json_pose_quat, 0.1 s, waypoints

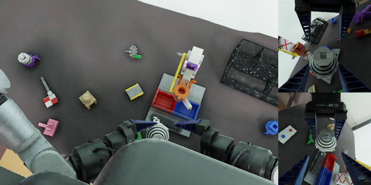R 270 -31 141, 2 88 -47, 62 36 70, 81. L 261 29 123, 66 -68 -31, -68 -37 -64, 64. Camera 114 21 892, 30 12 -95, 36 -93 0
{"right": {"position": [0.270, -0.031, 0.141], "rotation": [0.162, -0.284, -0.809, -0.489], "gripper": 0.081}, "left": {"position": [0.261, 0.029, 0.123], "rotation": [0.020, 0.581, -0.561, 0.589], "gripper": 0.064}}

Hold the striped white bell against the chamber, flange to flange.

{"right": {"position": [0.270, -0.031, 0.142], "rotation": [0.163, -0.286, -0.805, -0.493]}, "left": {"position": [0.250, 0.018, 0.132], "rotation": [0.025, 0.520, -0.565, 0.640], "gripper": 0.053}}
